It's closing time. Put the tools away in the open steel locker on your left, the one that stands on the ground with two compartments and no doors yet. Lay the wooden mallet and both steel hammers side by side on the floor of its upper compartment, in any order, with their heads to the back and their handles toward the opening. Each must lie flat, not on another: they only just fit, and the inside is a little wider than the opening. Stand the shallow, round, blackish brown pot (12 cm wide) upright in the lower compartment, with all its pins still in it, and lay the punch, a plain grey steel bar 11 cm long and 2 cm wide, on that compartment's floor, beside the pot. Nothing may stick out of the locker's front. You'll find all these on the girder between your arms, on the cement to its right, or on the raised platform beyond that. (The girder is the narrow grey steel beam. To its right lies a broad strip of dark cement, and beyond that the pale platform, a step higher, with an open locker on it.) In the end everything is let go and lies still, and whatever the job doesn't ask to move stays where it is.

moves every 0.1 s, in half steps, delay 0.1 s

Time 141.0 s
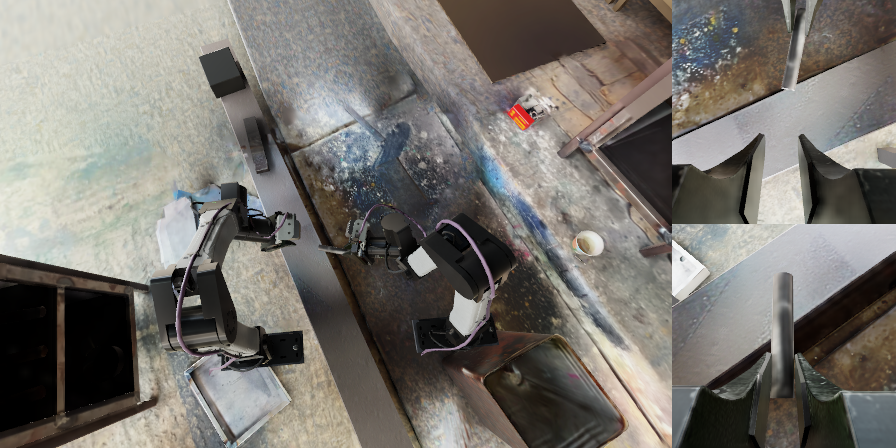C572 R500726302410541513518510598018 L470706305579561505500507400028

R454428494523480517490 L540484470483510483500
R452426493523480519490 L540486470483510483500
R456430498521482519490 L536484470483508483500
R462432500521484517490 L530482468483506483500
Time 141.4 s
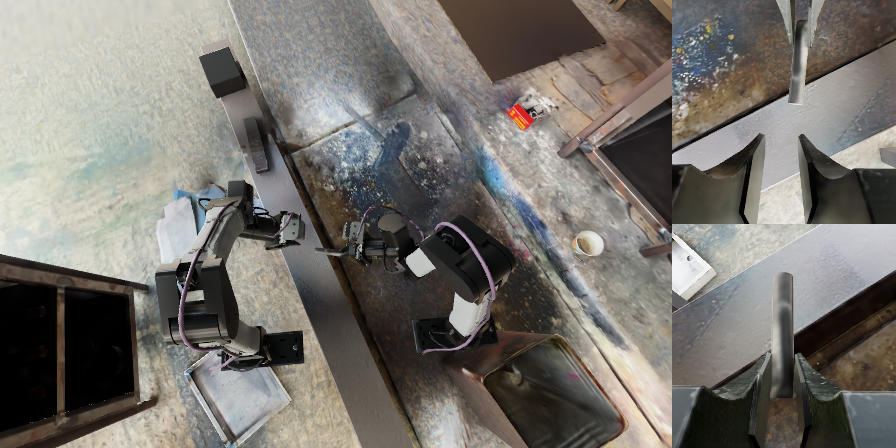C572 R498725300409540509514508599018 L473707306580561501496507400028

R466434502519486517490 L524480467483504485500
R468436502519486517490 L522480467483502485500
R468436502519488517490 L522482467481502485500
R468436504519488517490 L522482467481502485500
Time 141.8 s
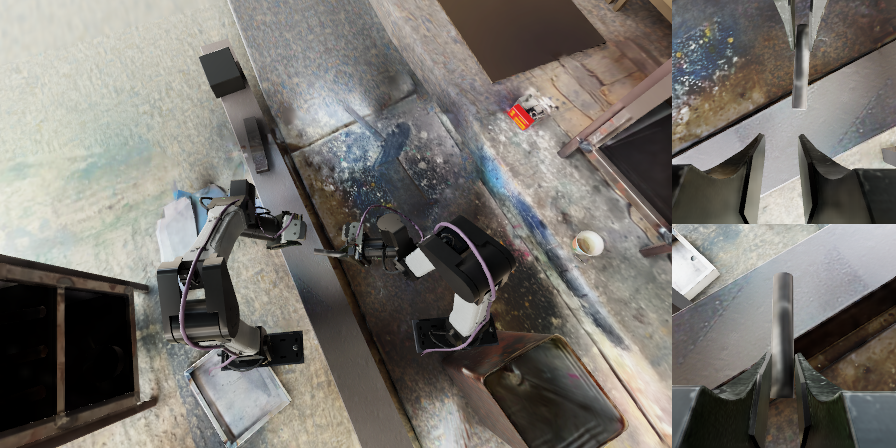C572 R497725300408539508512508599018 L474706306580560500494508400028

R472442507519490515490 L520484469483502487500
R480456507515494511490 L516486471485500489500
R490476505510498507490 L509490476486500493500
R496490504 L505494482490500497500
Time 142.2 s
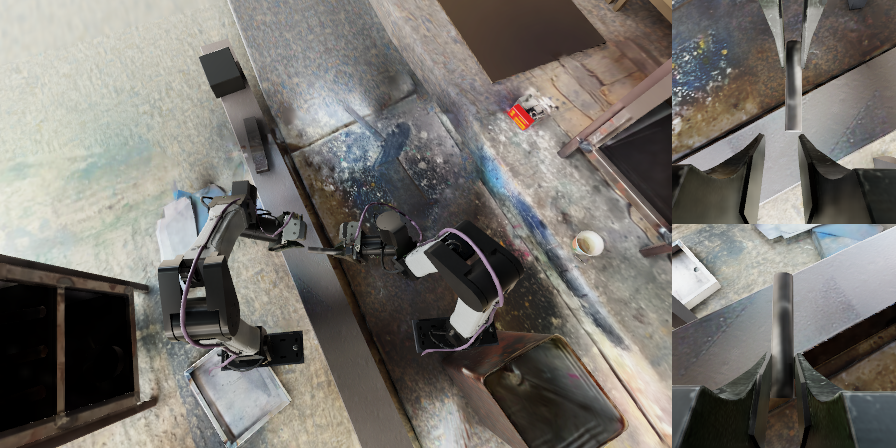C572 R494718300406534506507502600018 L476705303583556497494504400028

R498494504 L503498488494500500500
R498496502 L500500494
hold
hold
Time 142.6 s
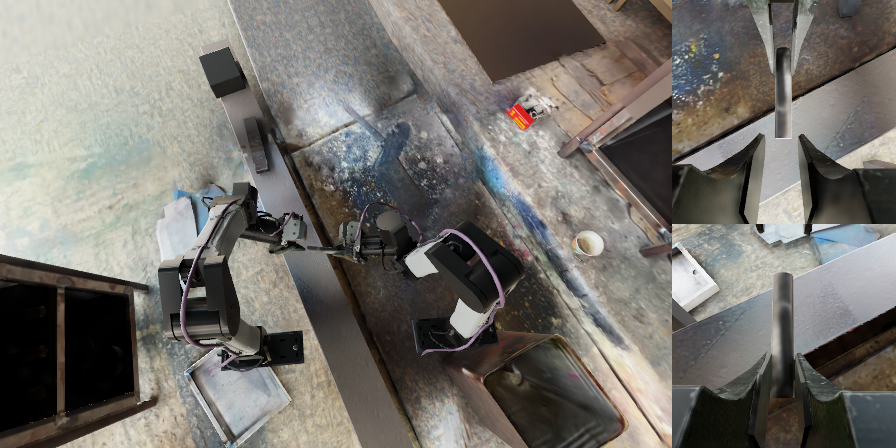C572 R493717300406532506506500600019 L477704302584554495494500400028

hold
R502504500
R504504500
R504504500
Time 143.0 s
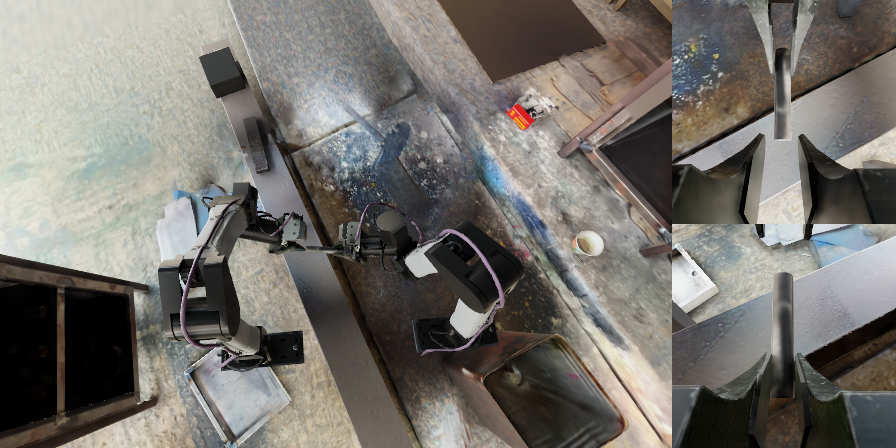C572 R493716300405532506506500600019 L477704301584554495494500400028

R504504500
R504504500
R504504500
R504504500
R504504500
R504504500
R502504500
R502504500
R502504500 L506516500500500500523
R502504500 L514530499500500500523
R502504500 L522546499500498500514
L524552501
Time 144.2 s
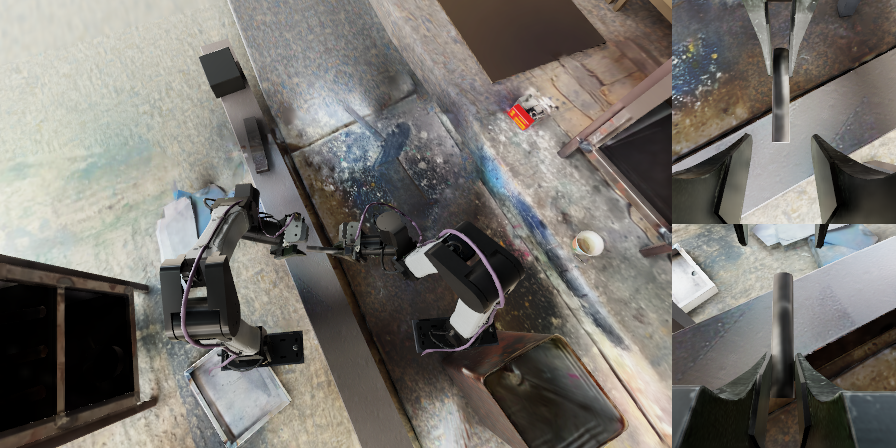C572 R493717300405532506507500600019 L478706301584555494493500400050

L520546509
L513540513
L511538513
L510538509
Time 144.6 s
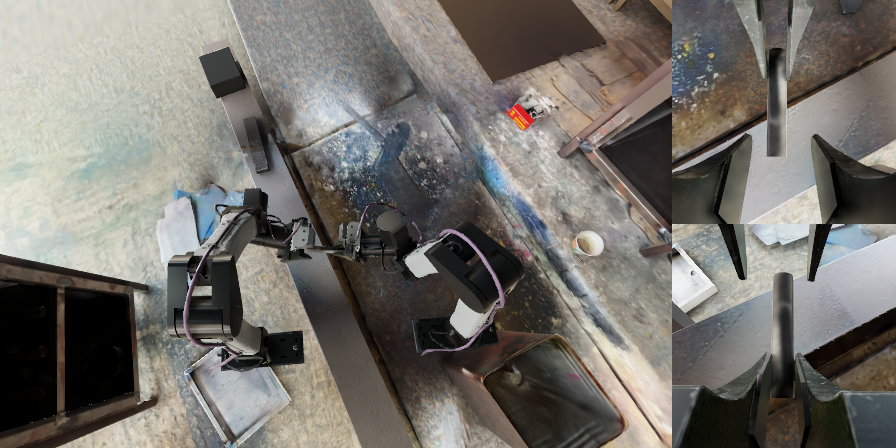C572 R493717301406532507507500600019 L481712300583555495493501400050

L510536507
L506526506
L506526504
L506526502
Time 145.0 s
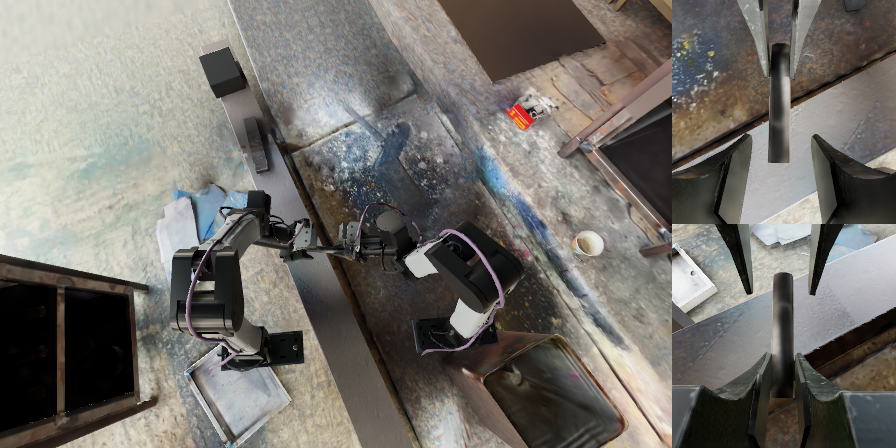C572 R493717301406532507507500600019 L481715301583555496494501400050

L508530498
L506528498
L506522500
L504516502
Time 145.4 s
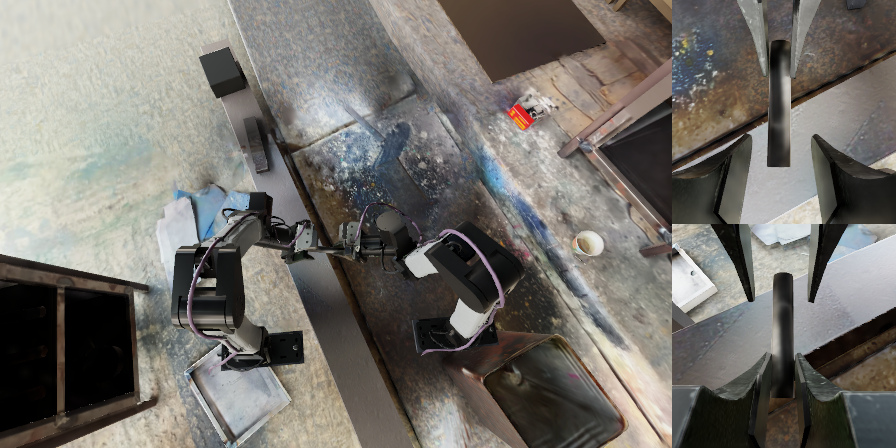C572 R493717301406532507507500600019 L482717301583556496494502400050

L504514500
L504512498
L504512498
L504512496
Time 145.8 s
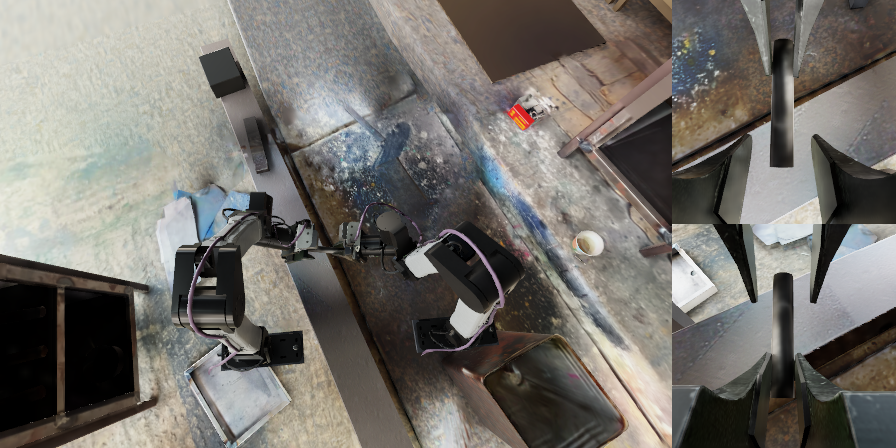C572 R493717301406532507507500600019 L482718301583556496494502400050

L504510496
L504506498
hold
hold
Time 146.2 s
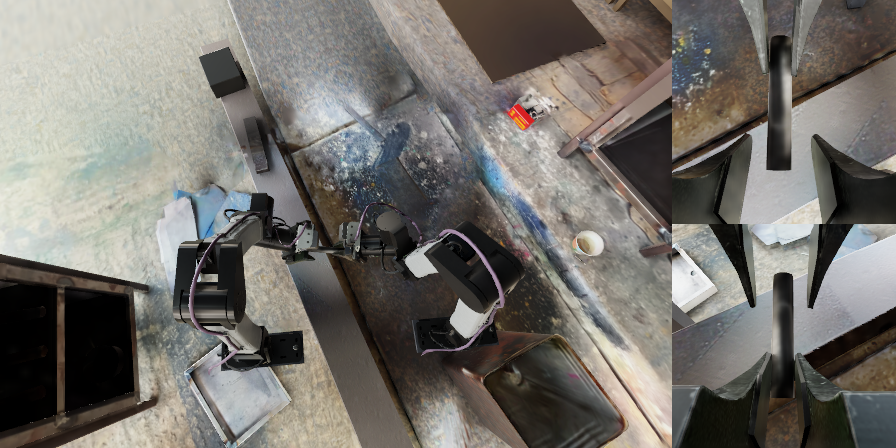C572 R493717301406532507507500600019 L482720301583555495494500400050

hold
hold
hold
hold
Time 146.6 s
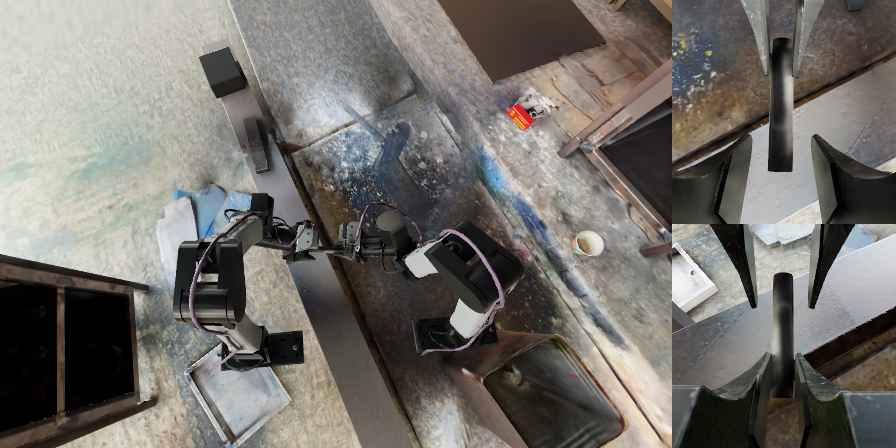C572 R493717300406532507507500600019 L482719301584555496494501400050

L500500500500500500460
L500500500500500500460
L500500500500500500465
L498500500502500500483
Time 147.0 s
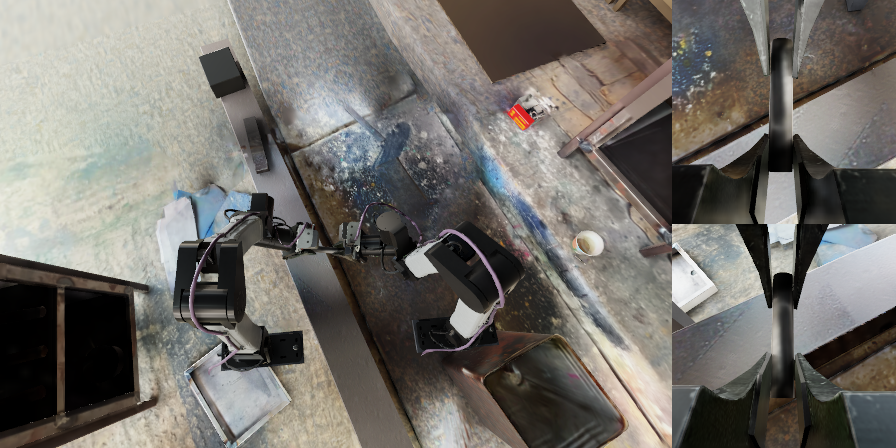C572 R493717301406532507507500600019 L482719301584554496494500400019

L498500500500500500483
L500500500500500500483
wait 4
R500500500500500500523
R500500500498500500523
R500500500500500500520
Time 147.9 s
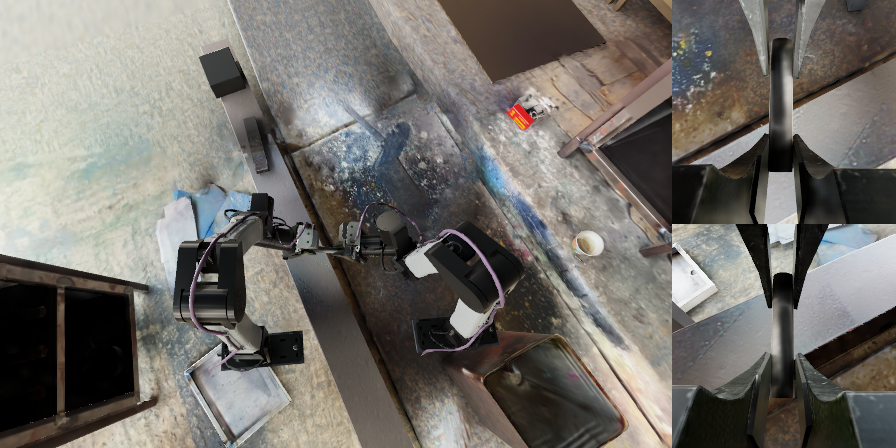C572 R493717300406532507507500600029 L482719301584554496495500400019

hold
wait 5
R516484499
R530468498
R552454507500504500500 L492504506502494500490
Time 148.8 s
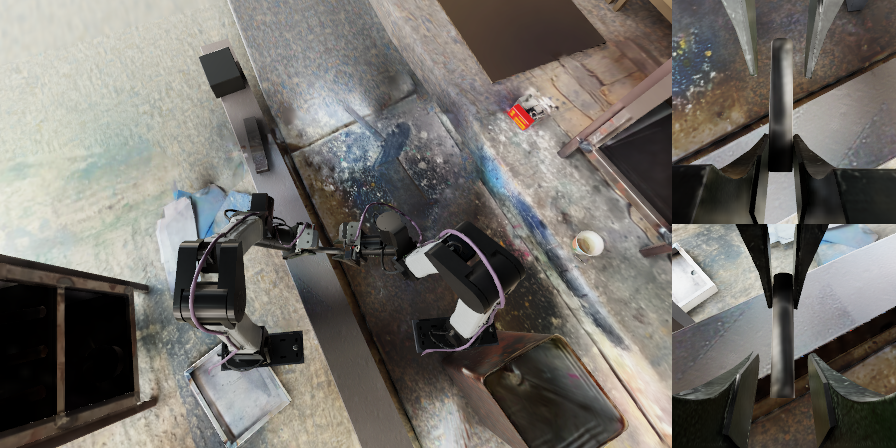C572 R494716300406532507507500600040 L482720301584554496495500400019

R565448517502508502500 L485508511500488500490
R573458520500508500500 L479512515500484500490
R569478522498510498500 L464516530502472500490
R563488523498512498500 L452524542502462500490
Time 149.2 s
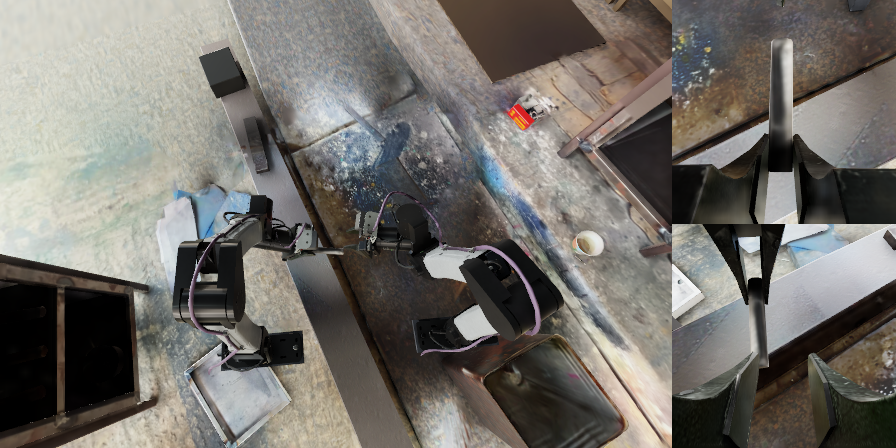C572 R503706307406529516516497599040 L481721301584554498498499400019

R547500515496508498500 L441530549502452500490
R534502506496504498500 L435530559504446502490
R522500503498502498500 L430528564506444502490
R518496505500502500500 L428524568508442502490
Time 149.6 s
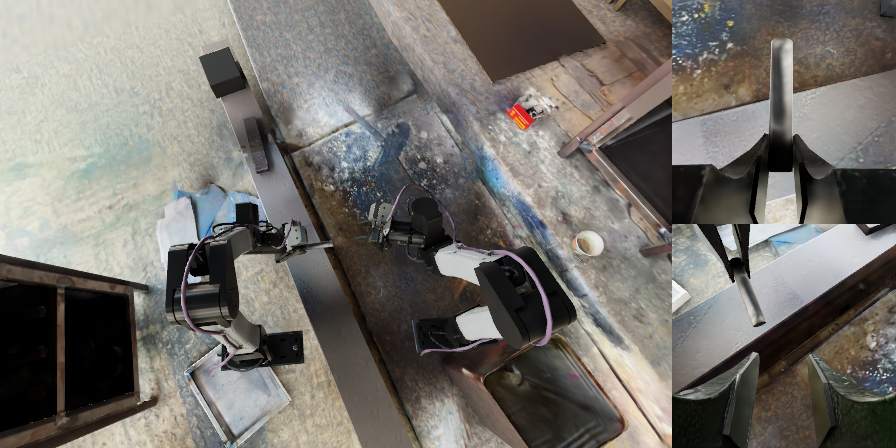C572 R510705311407530523523498597040 L473726304582554516521497402019

R518494507502502500500 L424518572510442505490
R519492511504504500500 L424510572510440507490
R519490511 L422502572512440507490
R519490511504504500500 L420496574514438509490
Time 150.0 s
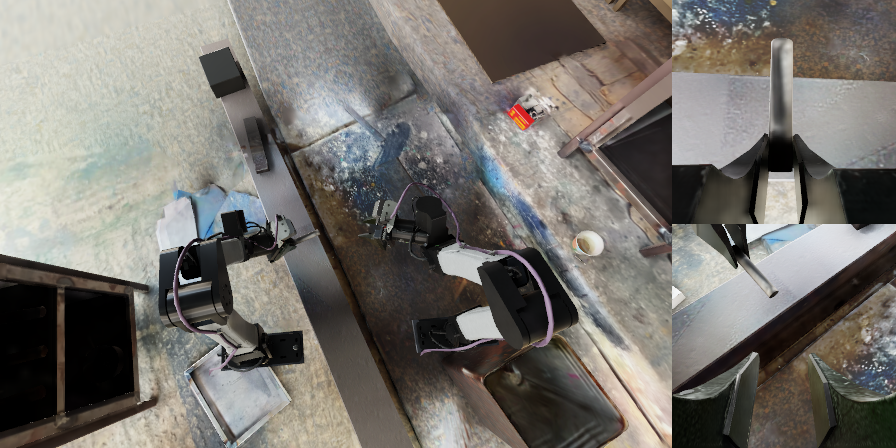C572 R513705313408530526527498596040 L464730310575555537547495412019

R519492513504504500500 L418490574513436511490
R517490513504504502500 L416486574515436513490
R513490511 L414482574517436513490
R510490507 L410478573519434515490
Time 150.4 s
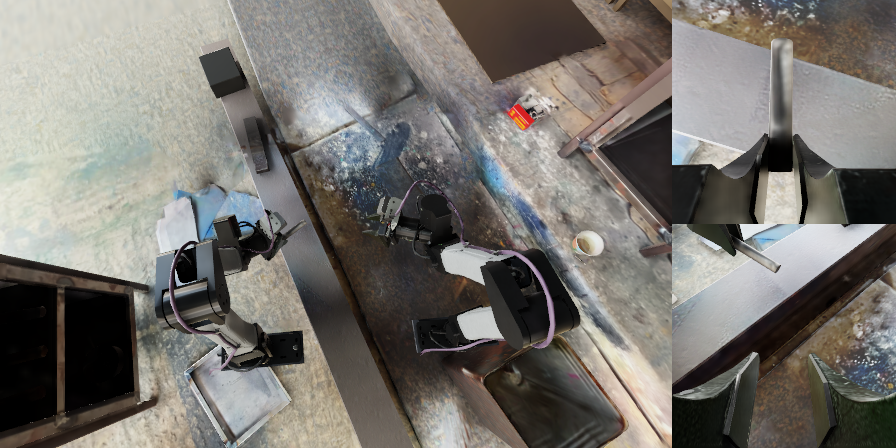C572 R515705316409530530530497595040 L456732314561557555569495428019

R504490502 L410476571521432517490
R502490500 L408474569521432519490
R500490500 L408474567521432519490
R500490500 L406472565523432521490
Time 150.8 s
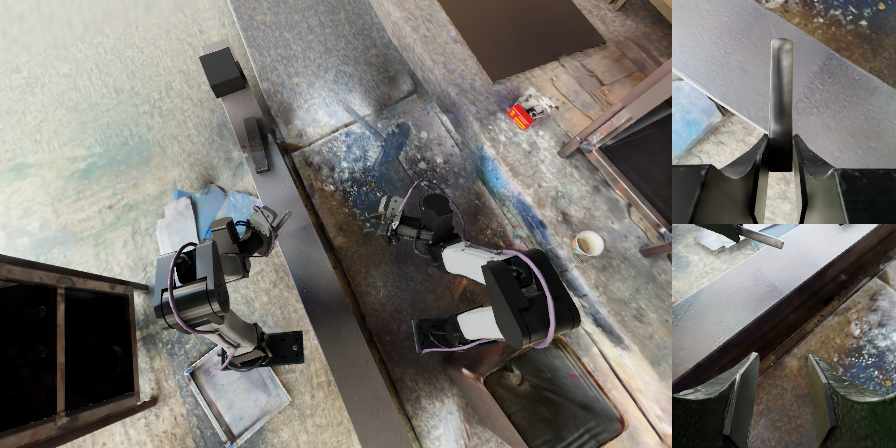C572 R516705316410530530531497595040 L447732319541559569586500449019

R500492500 L407470561525430521490
R500492500 L411466557525432523490
R500496500 L409464555527430523490
L407460553529430526490
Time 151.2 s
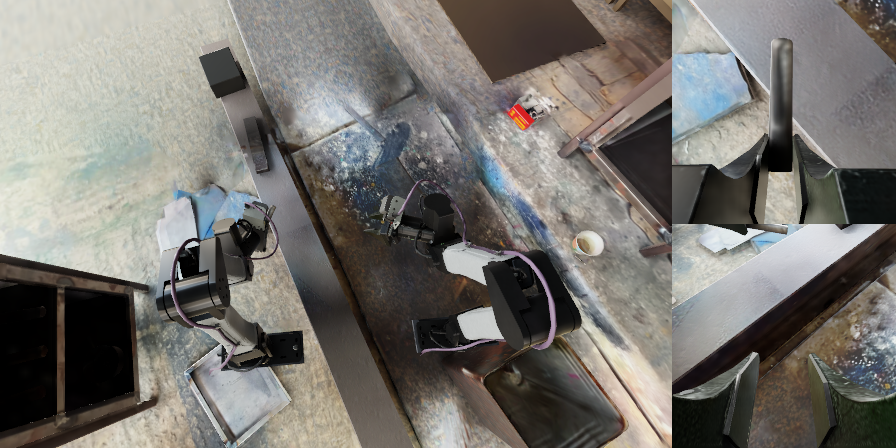C572 R516704316409529530530497595040 L439734322517561577596506474019

L400464543529428526490
L394466536527428527490
L384472532523430525490
L378478532519432525490
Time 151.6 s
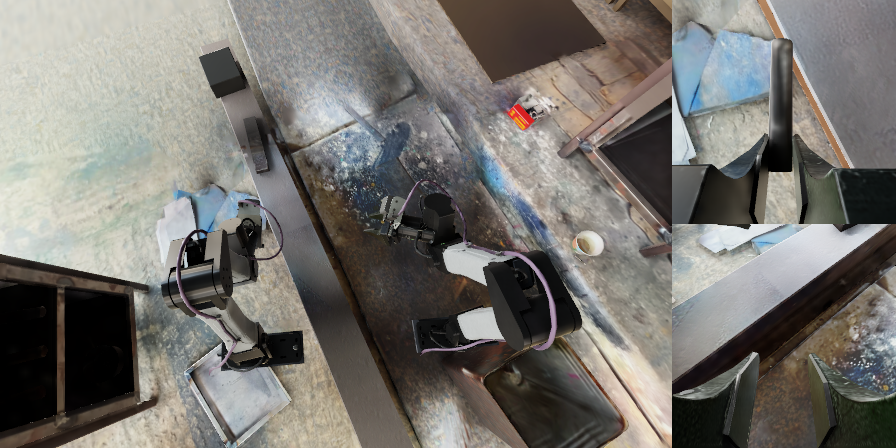C572 R516703316409529530530496595040 L430737323491561578599515500019

L374480533517438519490
L370480533517440517490
L367482517515442511490
L372488501512446507490
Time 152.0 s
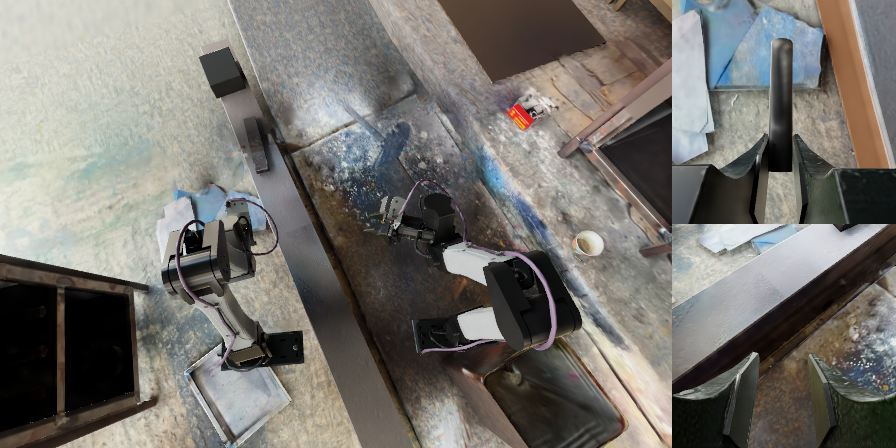C572 R516703316409529530530496595040 L417741323471563572596519522019

L378494490508450504490
L383496482508452504490
L387496478510452505490
L389496476510452505490
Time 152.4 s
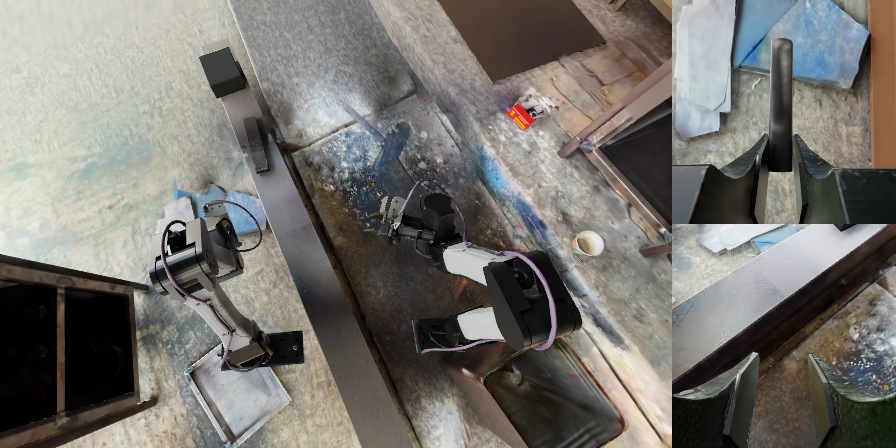C572 R516703316409529529530496595040 L404745319460566563590517540019

L389494472510452507490
L389492470510452509490
L390492464509452511490
L392494458509452511490
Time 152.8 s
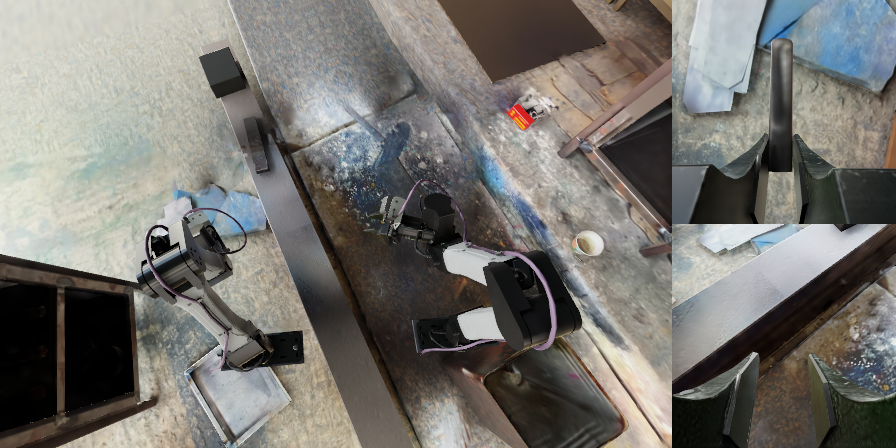C572 R516703316409529529530496595040 L393749311452569554582513556019

L392494456509450513490
L394492452511450513490
L394492450511448515490
L395492446509446517490
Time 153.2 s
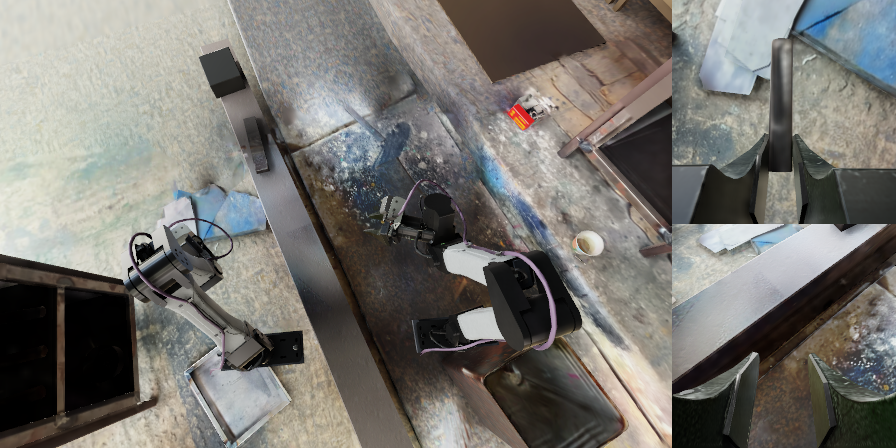C572 R516703316409529529530496595040 L383754302445572543570511570019

L393490444509446519490
L395488442509446521490
L395488436509444522490
L397490434509442524490
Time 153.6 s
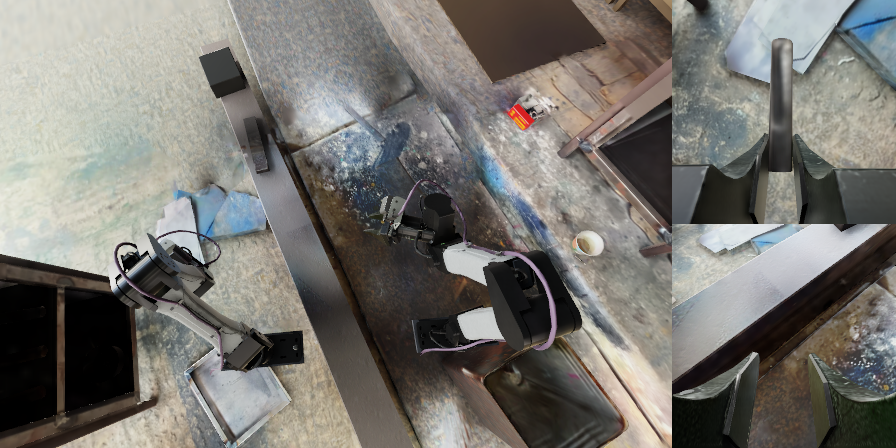C572 R516703316409529529530496595040 L375758291439573531554510583019

L397488432510442529490
L395484432512440533490
L394480430514440535490
L392478428516438539490
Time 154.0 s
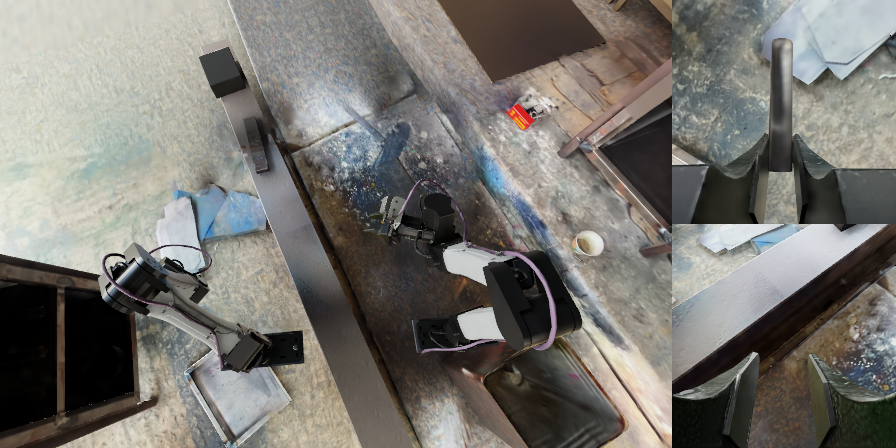C572 R516703316409529529530496595040 L368763280434573516534510594019

L394476430516440541490
L409470449514450539490
L414466455512456537490
L416462461510460537490
